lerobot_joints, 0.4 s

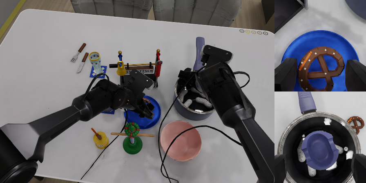R joints 20 109 -93 -22 54 46, 471 -190 165, 50 -14 -86, -27 -96 0, 78. L joints -32 122 -91 -10 34 10, 429 -8 64, 36 -34 -87, -60 -80 7, 57. Camera 116 -37 698, 49 7 -87, 14 -99 0
{"right_j1.pos": 20.3, "right_j2.pos": 109.4, "right_j3.pos": -93.3, "right_j4.pos": -22.1, "right_j5.pos": 53.8, "right_j6.pos": 45.6, "right_grip.pos": 97, "left_j1.pos": -31.6, "left_j2.pos": 121.7, "left_j3.pos": -90.9, "left_j4.pos": -10.2, "left_j5.pos": 34.5, "left_j6.pos": 10.0, "left_grip.pos": 70}

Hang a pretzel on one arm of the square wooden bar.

{"right_j1.pos": 20.3, "right_j2.pos": 109.4, "right_j3.pos": -93.3, "right_j4.pos": -22.1, "right_j5.pos": 53.8, "right_j6.pos": 45.6, "right_grip.pos": 97, "left_j1.pos": -28.6, "left_j2.pos": 115.4, "left_j3.pos": -91.2, "left_j4.pos": -20.1, "left_j5.pos": 45.4, "left_j6.pos": 0.3, "left_grip.pos": 20}
